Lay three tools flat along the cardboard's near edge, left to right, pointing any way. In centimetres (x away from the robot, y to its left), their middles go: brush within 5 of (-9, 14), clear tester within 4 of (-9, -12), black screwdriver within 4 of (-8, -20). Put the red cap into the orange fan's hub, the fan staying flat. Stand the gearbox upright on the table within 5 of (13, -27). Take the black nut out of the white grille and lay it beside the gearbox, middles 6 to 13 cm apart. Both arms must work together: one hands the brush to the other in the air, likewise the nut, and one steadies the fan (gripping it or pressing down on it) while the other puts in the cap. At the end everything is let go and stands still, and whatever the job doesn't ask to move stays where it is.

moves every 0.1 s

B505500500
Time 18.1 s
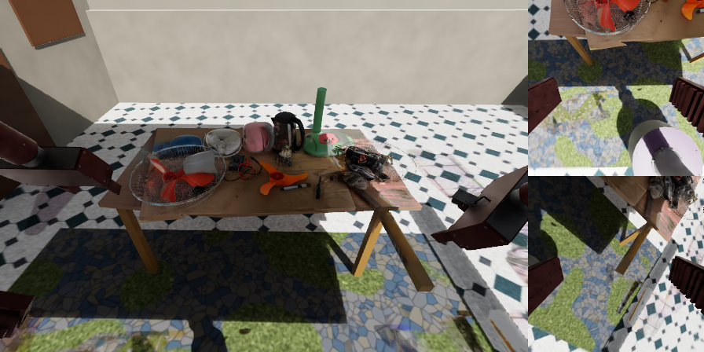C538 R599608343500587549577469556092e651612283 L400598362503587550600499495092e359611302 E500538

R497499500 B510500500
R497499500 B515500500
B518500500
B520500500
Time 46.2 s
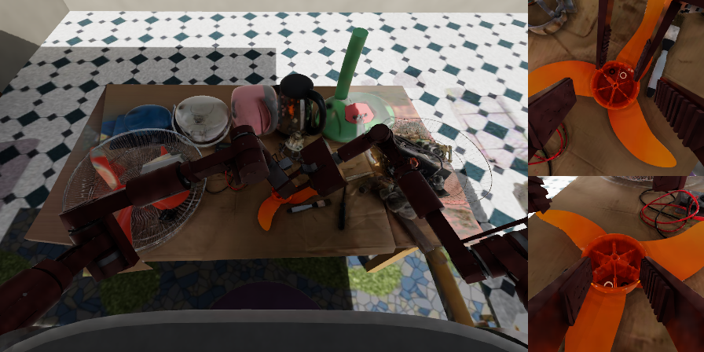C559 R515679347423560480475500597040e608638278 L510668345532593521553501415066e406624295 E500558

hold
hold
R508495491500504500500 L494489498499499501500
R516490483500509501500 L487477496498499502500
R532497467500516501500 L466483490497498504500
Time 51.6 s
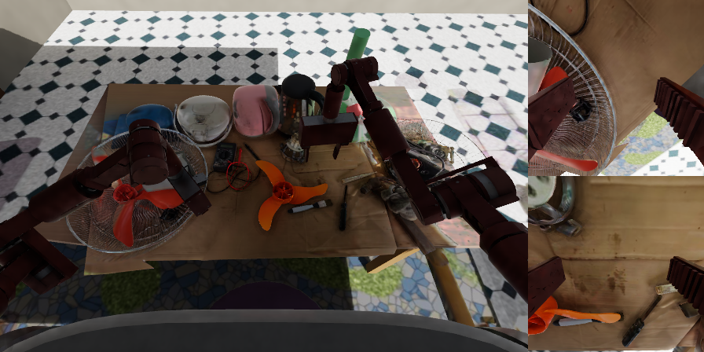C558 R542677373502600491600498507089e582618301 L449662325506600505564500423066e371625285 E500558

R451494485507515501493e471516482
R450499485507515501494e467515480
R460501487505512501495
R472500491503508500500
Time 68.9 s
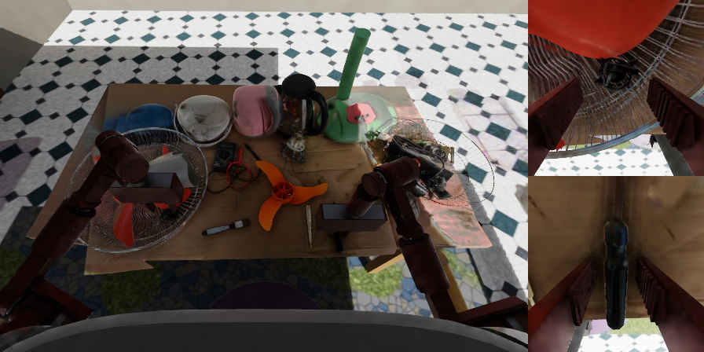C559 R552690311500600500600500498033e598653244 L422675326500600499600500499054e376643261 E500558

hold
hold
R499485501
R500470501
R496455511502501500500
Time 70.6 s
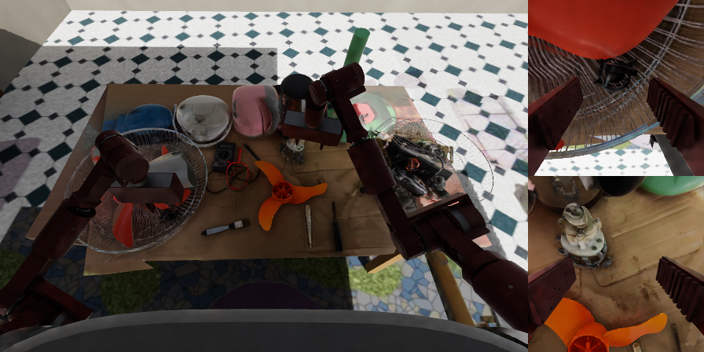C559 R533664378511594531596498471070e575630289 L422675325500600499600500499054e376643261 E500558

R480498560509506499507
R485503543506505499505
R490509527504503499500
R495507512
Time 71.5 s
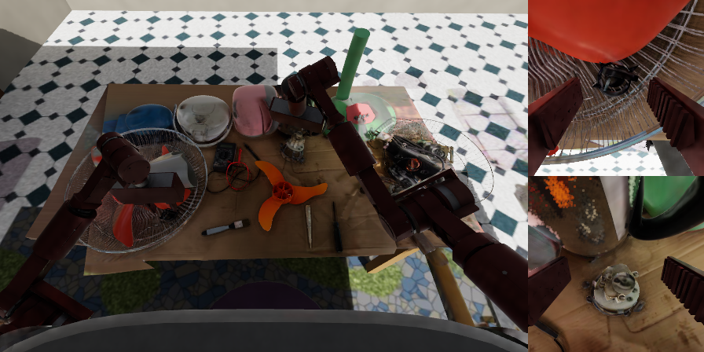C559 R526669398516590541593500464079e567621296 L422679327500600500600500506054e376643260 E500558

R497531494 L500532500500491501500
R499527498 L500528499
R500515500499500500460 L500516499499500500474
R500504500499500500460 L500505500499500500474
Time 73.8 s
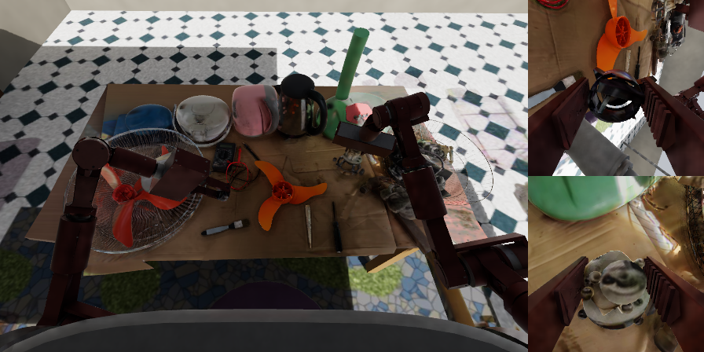C559 R573676378516591539593499464044e600641275 L472653328581558501558419503040e398651249 E500558

R502517498 L561488500500502469490
R500508500501500500526 L562489499500502472490
R500502500501500500526 L562490499500501474490e525501486
R500499501500500500513 L562491499500501476490e519499492
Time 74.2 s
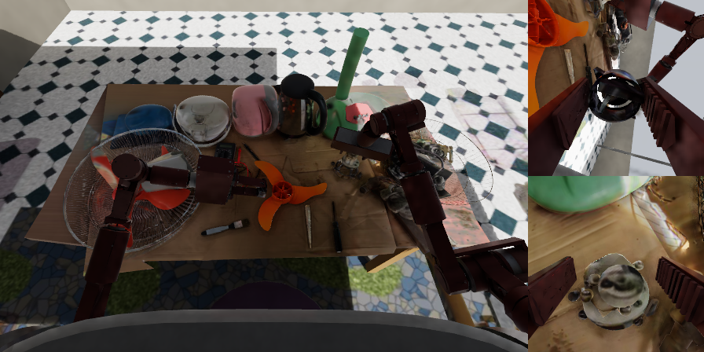C559 R573678379515590540593500464069e600642273 L495648328597525500525403501040e410652242 E500558

L560492499500501478490
L547493498500501484490
L535495498500501489490e505498505
L517497500500501495490e494500505
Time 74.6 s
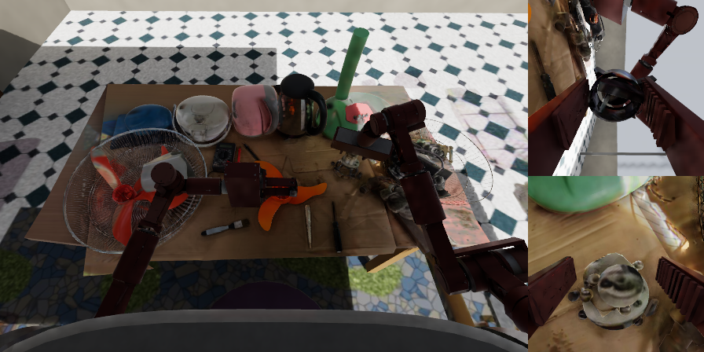C559 R573678379515590540593500464069e600642273 L516646327600500498500400500040e418651241 E500558

L503501500
hold
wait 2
R500484500
R500469500
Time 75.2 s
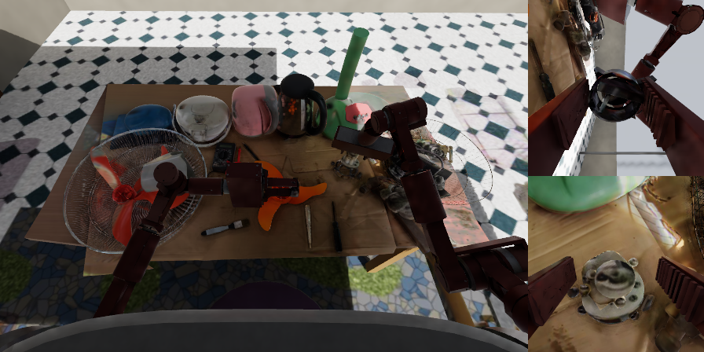C559 R573675378516591539593499464069e601641274 L516646328600500498500400501040e417651242 E500558

R496462495500491500500
R492462489499482500500
R489476484498474500500
R487490481498468499500
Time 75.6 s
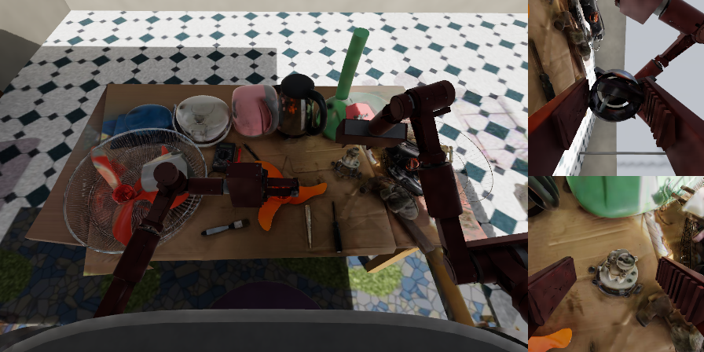C559 R568662374503591541600499495069e606639276 L516646328600500498500400501040e417651242 E500558

R487495479497466499500
R487495478497466500500
R486495478499467501500
R485494477500467502500
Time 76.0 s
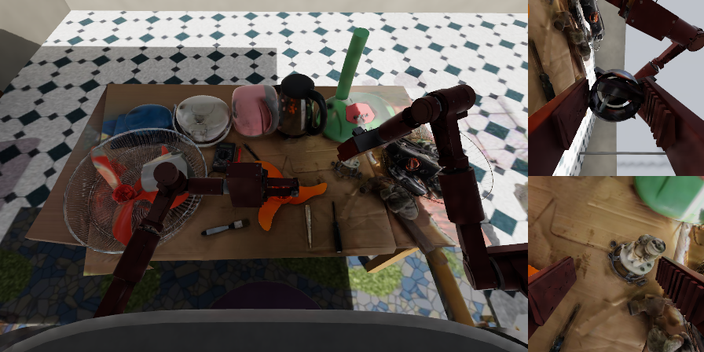C559 R562660364484592534589499545069e615639272 L516646328600500498500400501040e417651242 E500558

R481493474503468507500
R477492472505469512500
R475492471508474518500
R474491472510478523500
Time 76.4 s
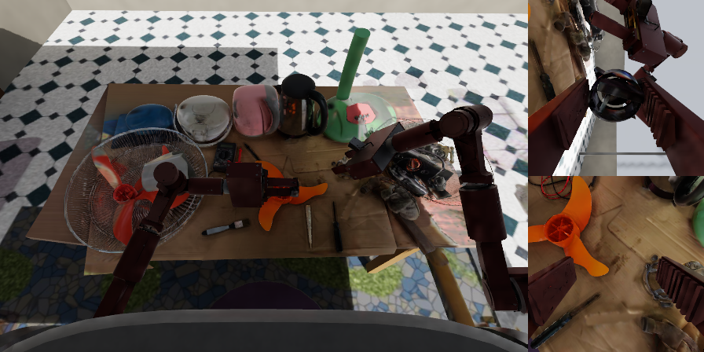C559 R551656352451582529560508579069e622642261 L516646328600500498500400501040e417651242 E500558

R474492472511481526500e514513449
R474491473511484527500e507512449
R475492473510485528500
R475491473510484529500
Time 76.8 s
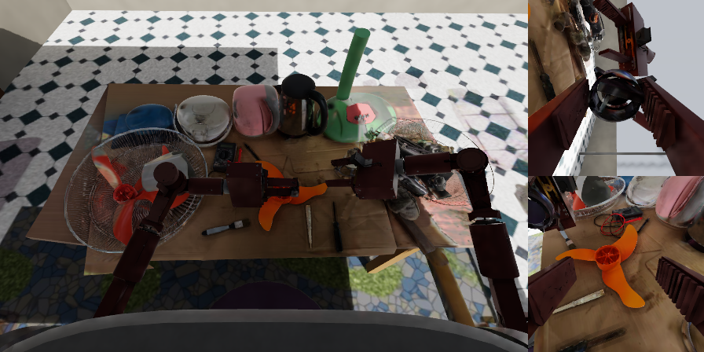C559 R541652341417551523533510594069e623647242 L516646328600500498500400501040e417651242 E500558

R474490473510484529500
R473490473511485529500
R469490474510486527500
R465490475509486525500
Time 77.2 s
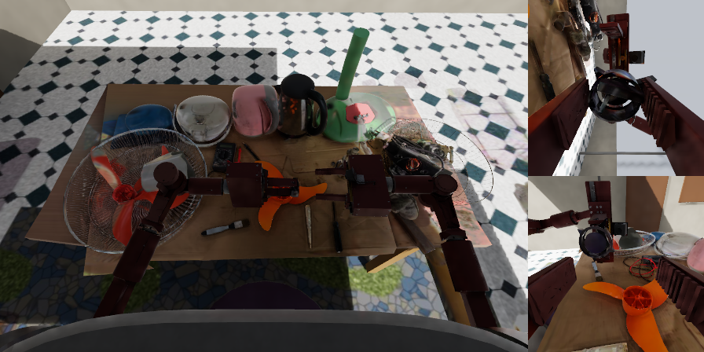C559 R529648330401510507508502600069e612651235 L516646328600500498500400501040e418651242 E500558

R462493486505491515500
R460498496501497505500
R470498500
R480499499
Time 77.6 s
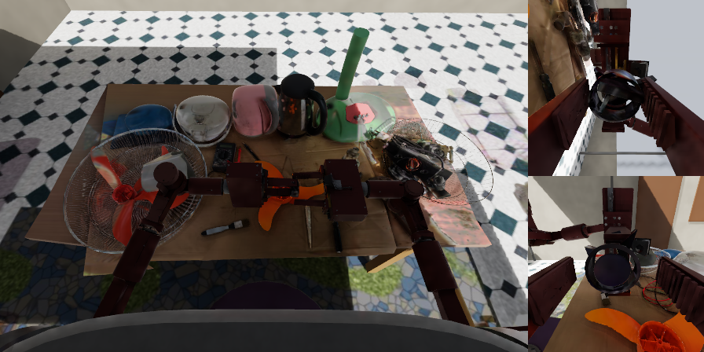C559 R515647327400501502502500600069e602653236 L516646328600500498500400501040e417651242 E500558

R491499500500500500460
R498500500500500500460
R500500500500500500479
R500500500500500500488
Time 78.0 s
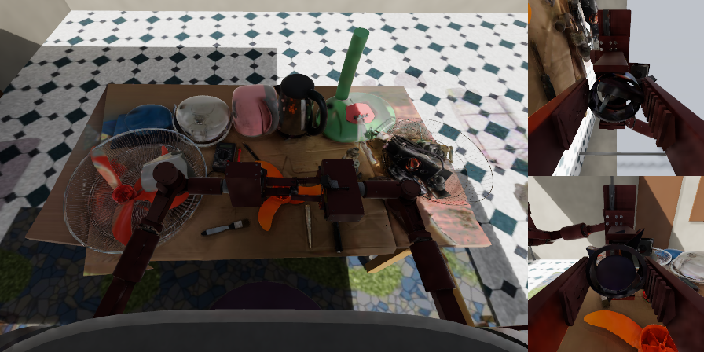C559 R513647327400501502502500600041e601653236 L516646328600500498500400501040e417651242 E500558

R500500500500500500488
R500500500500500500488
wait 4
L500500500500500500523
L500499500500500500523
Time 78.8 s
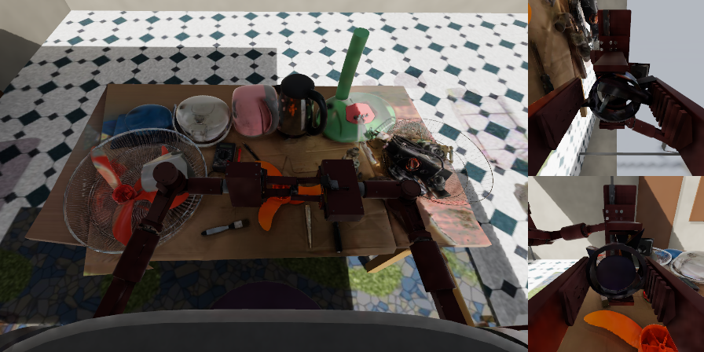C559 R513647327400501502502500600041e601653236 L516646328600500498500400501057e417651242 E500558

L500500500500500500510
hold
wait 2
R515501501 L485500500
R531501501500500499490 L470500500
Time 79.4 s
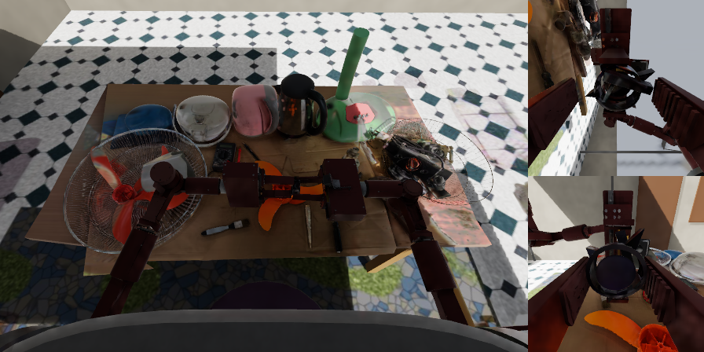C559 R516646327400501501501500600040e603652238 L512646328600500497500400500062e415652242 E500558

R538512507503496486490 L453499501
R539522513506493474490 L442498501e455503498
R535525517508492469490 L437497502e453502498
R530525517509491468490 L437496502
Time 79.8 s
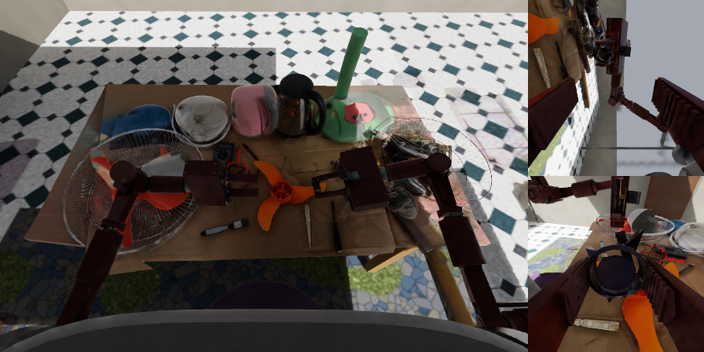C559 R532656333407536494490493599040e617647250 L489645328600500498500400500062e400653241 E500558

R528524517509491467490 L451496501
R528523517509492467490 L464497501
R528522517509492468490 L482499500
R528522518508491468490 L495500500
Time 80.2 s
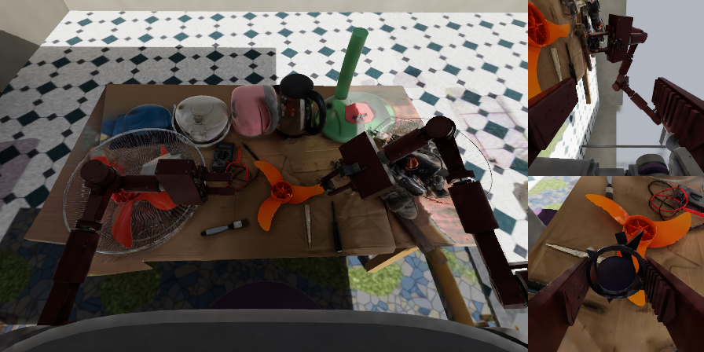C559 R544666339436576490473490596041e625638267 L476644329600500498500400501062e393652240 E500558

R528522518508491468490
R528522518509491468490
R528522518509491467490
R529522519508492467490
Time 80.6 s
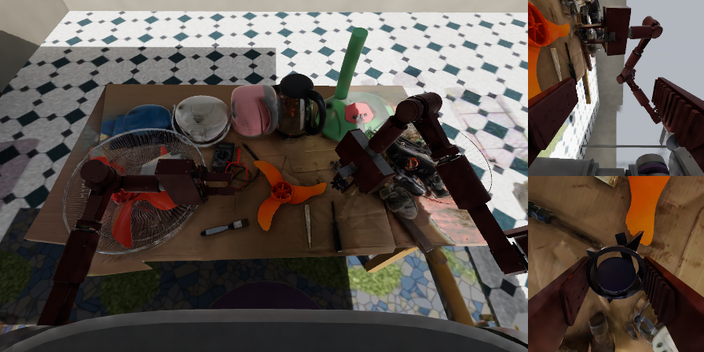C559 R557676346480598495458496591041e625631281 L476644329600500498500400501062e393652240 E500558

R522530515506494476490
R515537510504495484490
R507531503502497492490e489510494
R501520501e490511491
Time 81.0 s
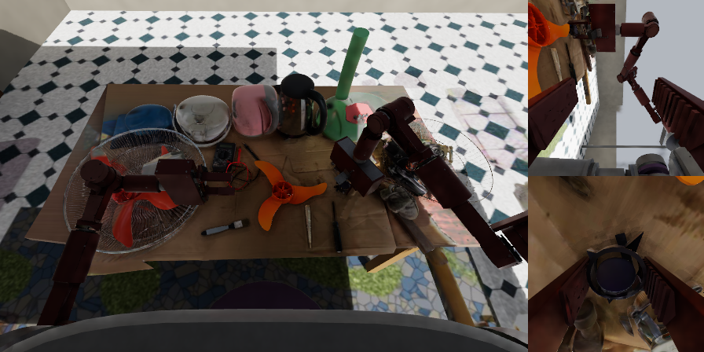C559 R563688350501600500452500588040e621630284 L476644329600500498500400501062e393652240 E500558

R499510499500501500515
R500503499500501500515
R500500500500500500507
hold
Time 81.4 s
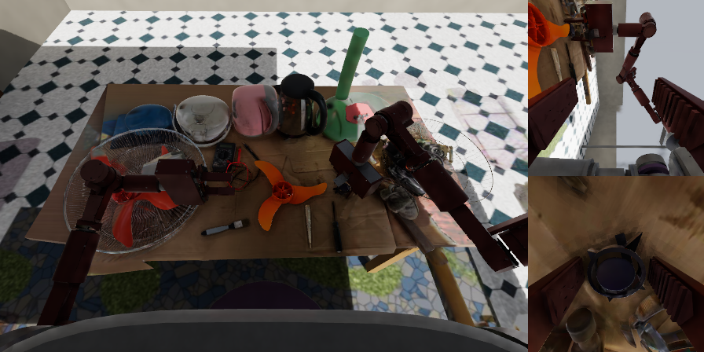C559 R563690350501600500452501588054e620631283 L476644329600500498500400501062e393653239 E500558

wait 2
R500487500 L504506493507498504500
R500474500 L507513485514496509500
R492462500498501505500 L510520476520494515500
R484454499497501509500 L512524471525492518500
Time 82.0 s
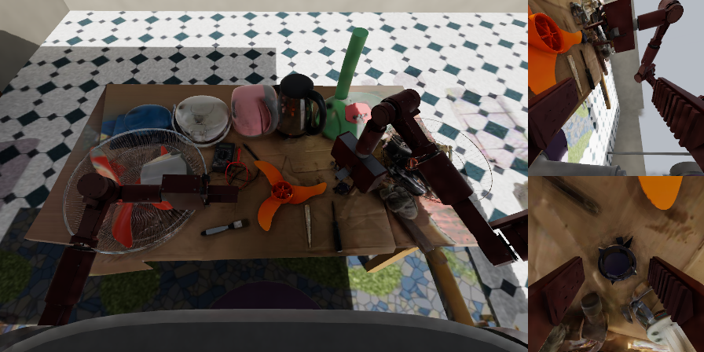C559 R560679349497600498453501588054e619630285 L479649322599516507517404477062e393653228 E500558

R466471498493503517509e481504502 L513525469527492519495
R451490496489505525509e474513494 L513524469527492519495
R446499493488505528510 L512523470527492519495
R447499494488505529507 L512523470526492519500
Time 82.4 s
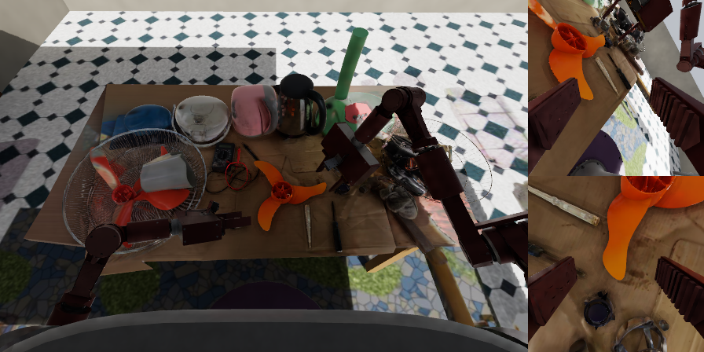C559 R541672348462591486459497591069e610633284 L484659310589536530546430445058e395649201 E500558

R448499495488506529509 L512522470526491519500
R448499495488506528507 L512522469526491519500
R448499494488505527509 L512524468526492519495
R448499494488505527507 L513524467526492519495
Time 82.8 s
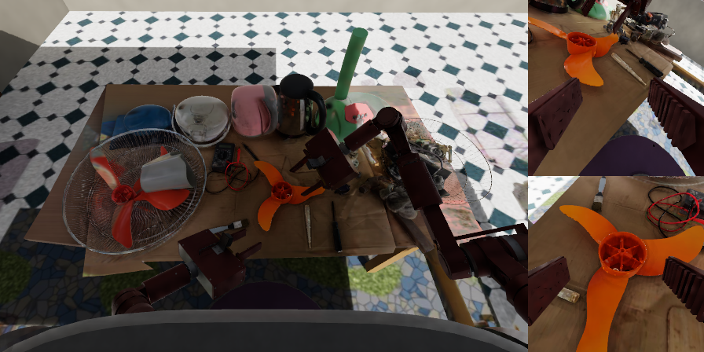C559 R519672346427564477468498595082e601638279 L489668299572541556568474432054e403635172 E500558

R462504496491504519505 L517533469523493517500
R477511497494502512500 L521543472519494514500
R490508499498501506500 L518540484510497507500
R497502500 L514533494
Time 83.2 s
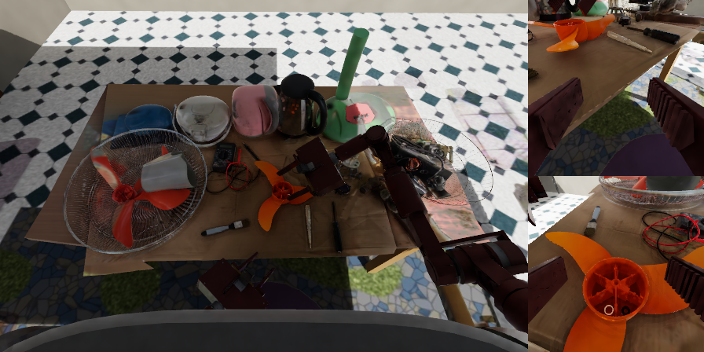C558 R511676345418551475471500596085e595640277 L497684290562538569575500433054e410624160 E500558

L507516501
L502504501
hold
hold
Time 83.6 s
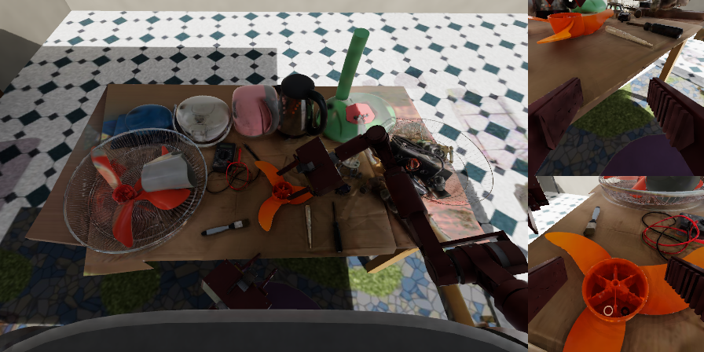C558 R511675345417551475471500596085e595640276 L498687290562538569574500433054e410626161 E500558

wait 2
R497509498
R494519497500500499500
R495520497
R498516499
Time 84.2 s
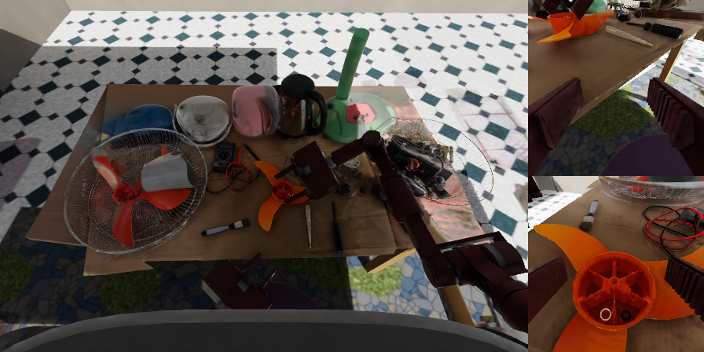C558 R509680345417551475471500596085e594641276 L498687290562538569574500433054e410626161 E500558

R500508500499500500494
R500502500499500500494
R500501500500500500489
R500501500500500500489
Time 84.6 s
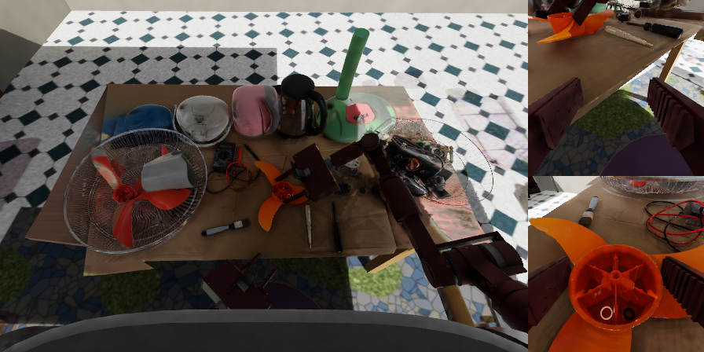C558 R509683345418551475471501596074e593641276 L498687290562538569574500433054e410626161 E500558

R500500499500500500489
R500500500500500500489
R500500500500500500492
R500500500500500500493
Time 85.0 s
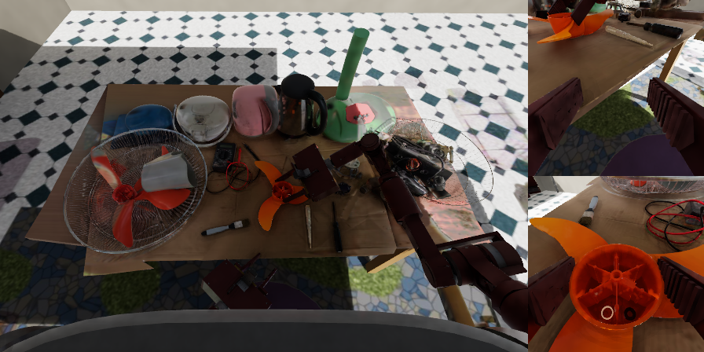C558 R509683345418551475471501596067e593641276 L498687290562538569574500433054e410626161 E500558

R500500500500500500494
R500496500500500500494
R500492500500500500504
R500490500
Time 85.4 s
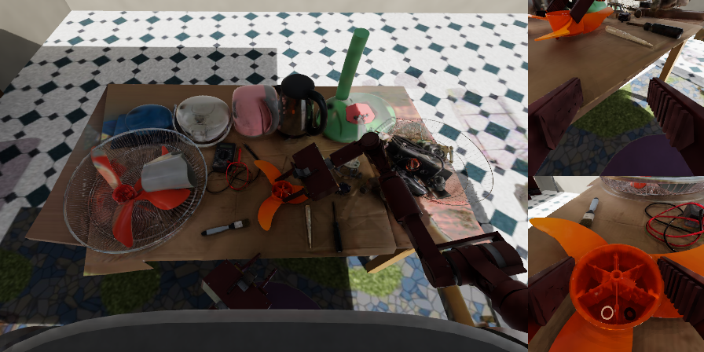C558 R509681345418551475471501596067e593641276 L498687290562538569574500433054e410626161 E500558

R500490500
R500495500
hold
hold
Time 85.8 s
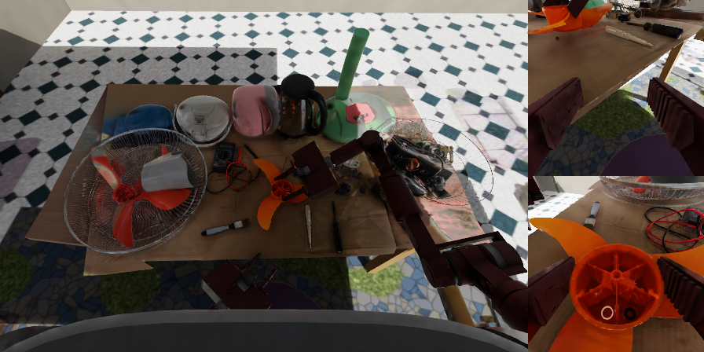C558 R508679344418551475471501596067e593641276 L498687290562538569574500433054e410626161 E500558

hold
L497485502499501502500
L493470504498502503500
L472475516493510511494
L453486527488519519494
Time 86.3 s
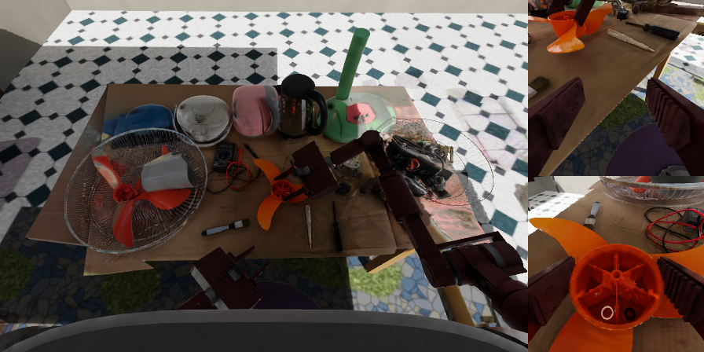C559 R508680344418551475471501596067e593641276 L490679294564551558566502425050e409629167 E500558

L442491536488522522494e447566588
L442496537488523523495e441563616
L440497540489523523494
L441496540488522522495
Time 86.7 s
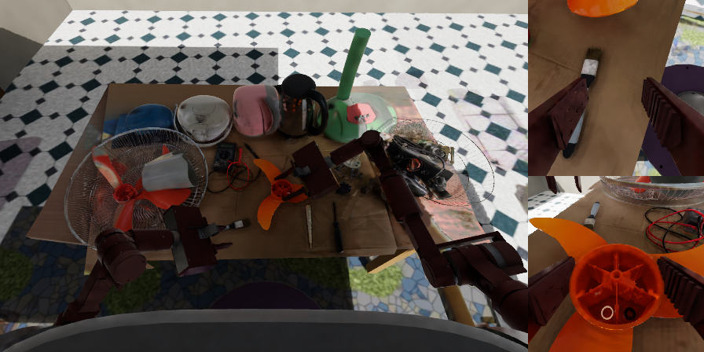C559 R508680344418551475471501596067e593641276 L466678307557579524536502407044e391650207 E500558

L459506529492516516500
L476514520496509509500
L490512507498504504500
L497503503
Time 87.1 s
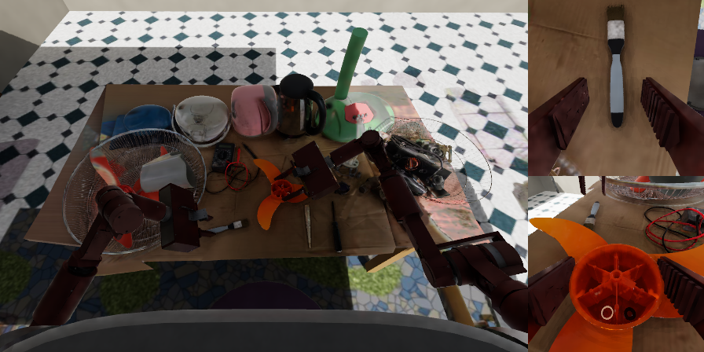C559 R508679344418551475471501596067e593641276 L457682314548587513525500403043e385652228 E500558

hold
hold
L498510500499499500500
L497520499499498500500
L498520498
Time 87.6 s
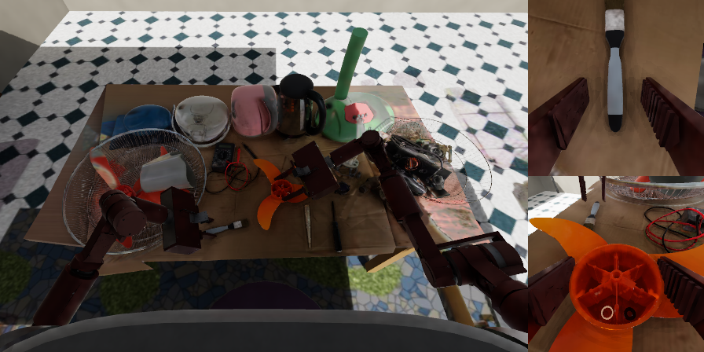C559 R508679344418551475471501596067e593641276 L457686314549587513526499403043e385651226 E500558

L500517499
L500509500500499500464
L500502500500499500464
L500500499500500500485
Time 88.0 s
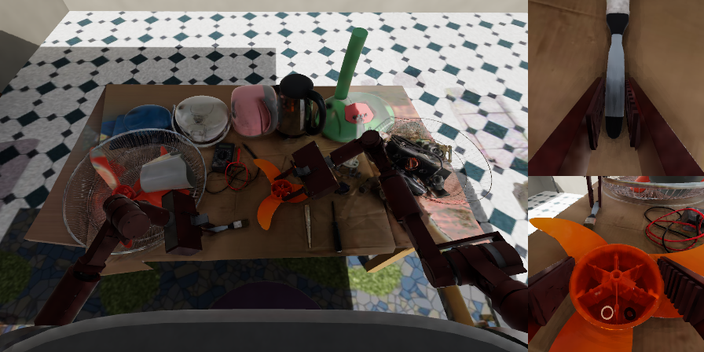C559 R508679344418551475471501596067e593641276 L456690314548587514527500404015e385651225 E500558

L500501500500500500493
L499501500500500500493
L500500500500500500493
hold
L509499498500494501490
L518498497500488501490
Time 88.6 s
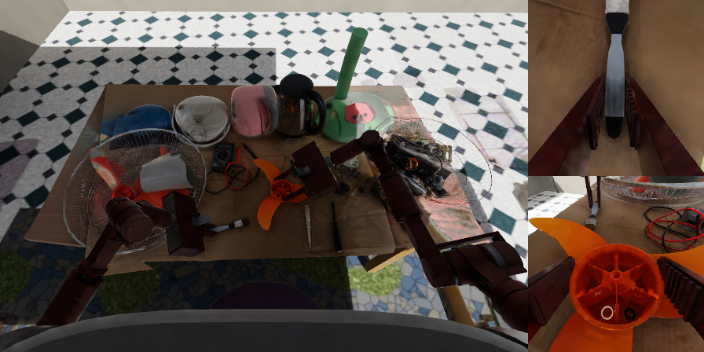C559 R508679344418551475471501596067e593641276 L458690314546587516533500406015e388652223 E500558

L526499495500484500490
L529500496499482500490
L529500499499486500490
L526500504500491500490
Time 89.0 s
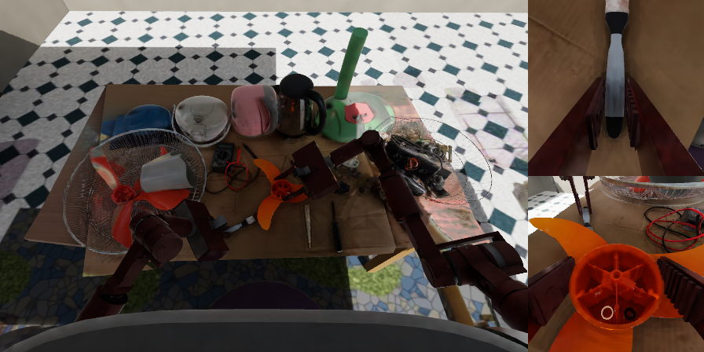C559 R508679344418551475471501596067e593641276 L469689313541587525553499415015e399652217 E500558

L521500508501496500490
L519499510
L500500500
L500500500
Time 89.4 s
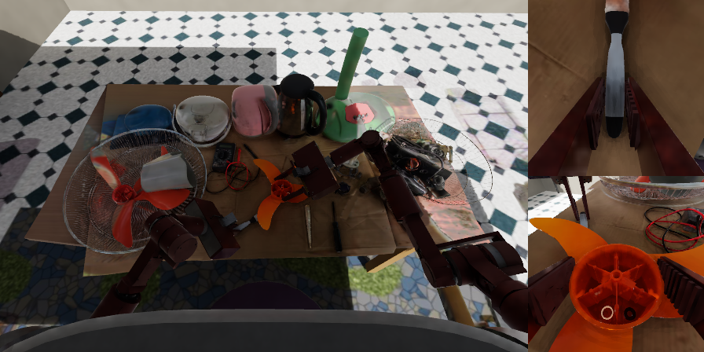C559 R508679344418551475471501596067e593641276 L474690315541587527555500417015e404652217 E500558

L494501497
L497500498
hold
hold
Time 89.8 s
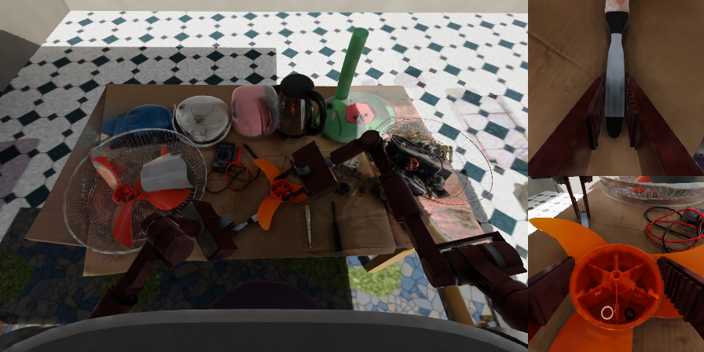C559 R508679344418551475471501596067e593641276 L473690314541587527555500417015e403652217 E500558

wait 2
L500499501499500501490
L501498501
L502498502499499501490
L502498501
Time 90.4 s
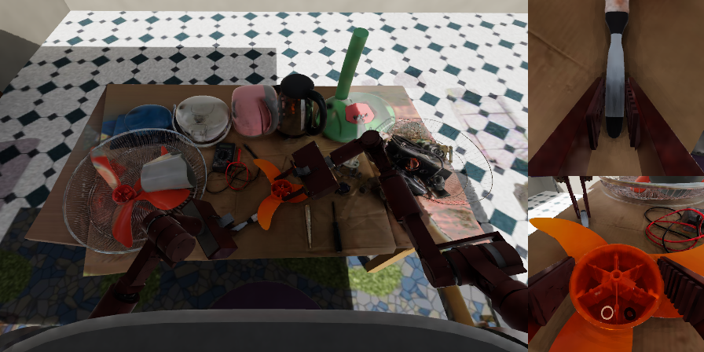C559 R508679344418551475471501596067e593641276 L472689314540588526556499417015e404652218 E500558

L502498501
L501499501499500501490e496501509
L501498501e496501511
L501498501499500502490
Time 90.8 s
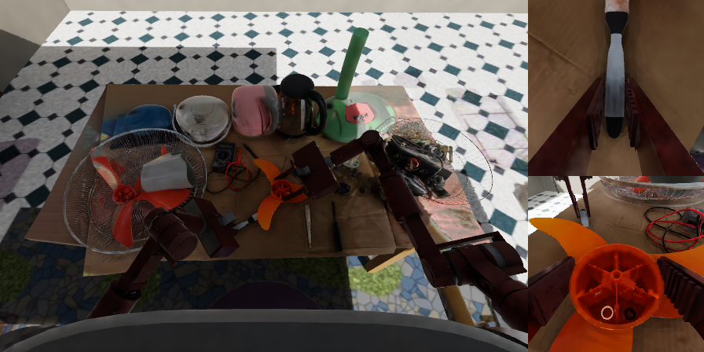C559 R508679344418551475471501596067e593641276 L473689315538589525556499417015e403653220 E500558

L501499501
L502499502
L502500502
L502500501
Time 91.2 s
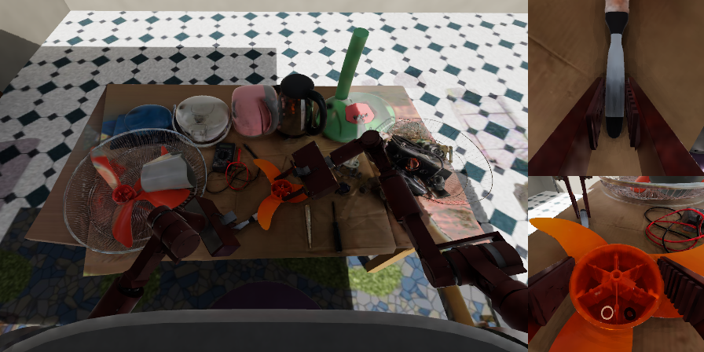C559 R508679344418551475471501596067e593641276 L474689315538589525556499417015e404653222 E500558

L502500501e494500505
L502500502e493500506
L502500502
L502500501
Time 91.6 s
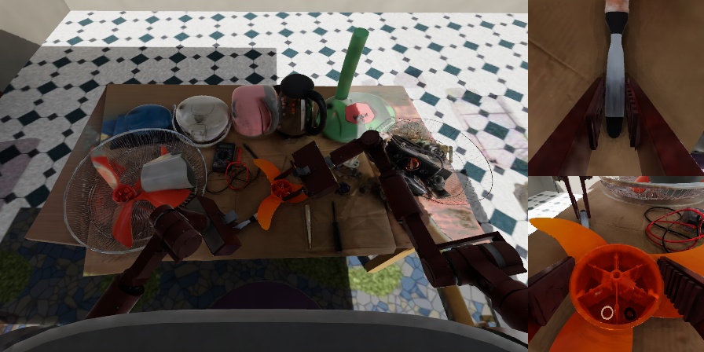C559 R508679344418551475471501596067e593641276 L474689315537589525556499417015e403653223 E500558

L502500501
L502499502
L502499502
L502500501
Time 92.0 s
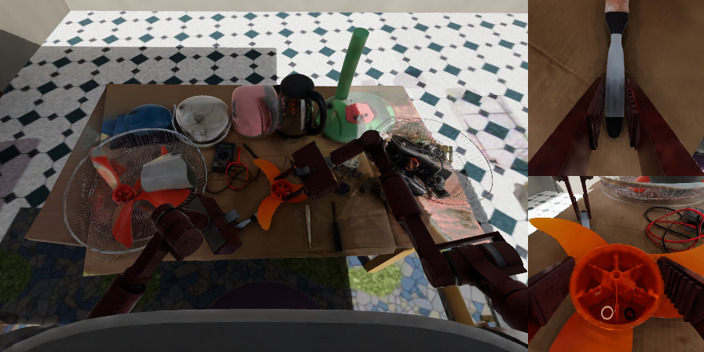C559 R508679344418551475471501596067e593641276 L475689316537589525556499417015e403653224 E500558

L502500501
L502500501e495500505
L502500502e495500505
L501500502
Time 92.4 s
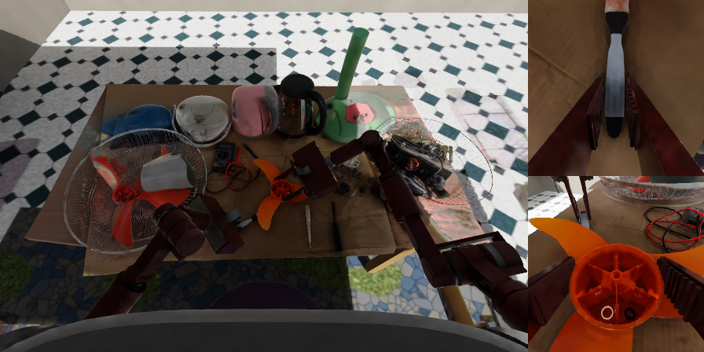C559 R508679344418551475471501596067e593641276 L476689316538589525556499417015e402653226 E500558

L502499501
L502499501
L502500502
L502500502
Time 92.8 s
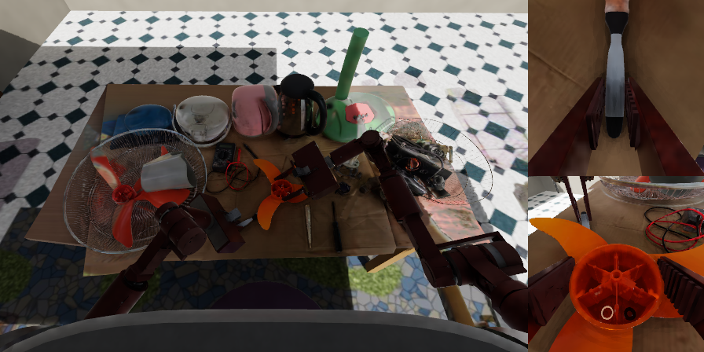C559 R508679344418551475471501596067e593641276 L477689317537589525556499417015e403653226 E500558

L502500501
L502500501
L502500501e495500505
L502499502e495500505
